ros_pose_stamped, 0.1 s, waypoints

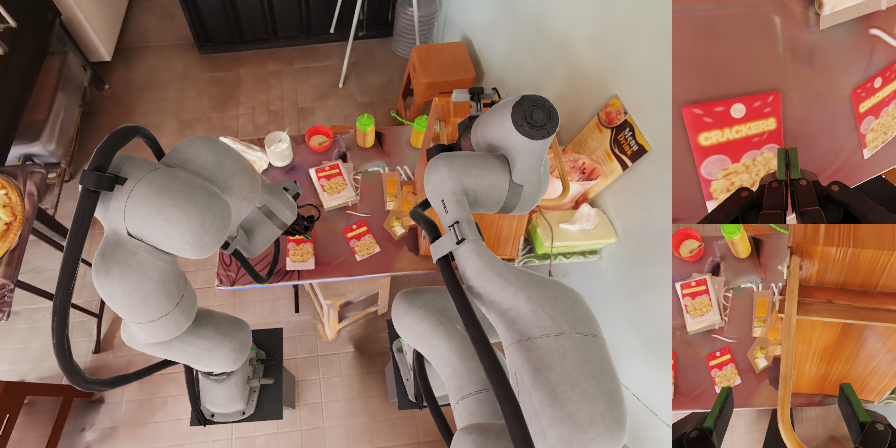R 344 -325 410, 49 1 -87, 1 -100 0, 86. L 353 47 50, -1 -39 -92, 1 -92 39, 0. Camera -182 -32 1103, 47 -1 -88, -7 -100 -2
right_pose: {position: {x: 0.3444, y: -0.3246, z: 0.4105}, orientation: {x: -0.967, y: -0.004, z: -0.253, w: 0.003}}
right_gripper: {position: 0.0855}
left_pose: {position: {x: 0.3531, y: 0.0469, z: 0.0502}, orientation: {x: 0.980, y: 0.003, z: -0.006, w: 0.199}}
left_gripper: {position: 0.0000}

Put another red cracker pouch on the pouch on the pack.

left_pose: {position: {x: 0.3323, y: 0.0493, z: 0.0305}, orientation: {x: 0.982, y: 0.000, z: -0.001, w: 0.187}}
